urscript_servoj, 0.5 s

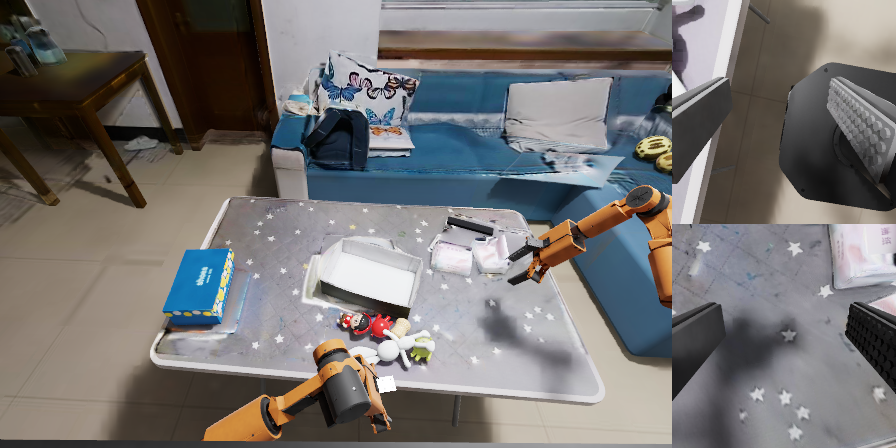R joints 148 -57 -103 -42 53 98 -83, 582 -459 172, 14 39 -91, 94 -34 0, 73. L joints -90 -109 158 -93 3 92 12, 278 -91 94, 6 -33 -94, -99 -17 0, 62. Torso joints 30. Base. Camera 58 1 879, 71 1 -71, 1 -100 -1
servoj([2.5789, -0.9895, -1.7894, -0.7251, 0.9266, 1.7042, -1.4525]) # right
rq_move(0) # right
servoj([-1.5717, -1.9075, 2.7653, -1.6251, 0.0503, 1.6040, 0.2160]) # left
rq_move(37) # left
set_torso([0.030])
set_base([0.000, 0.000, 0.0000])

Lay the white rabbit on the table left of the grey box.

rq_move(39) # left
set_base([0.024, -0.005, 0.0123])
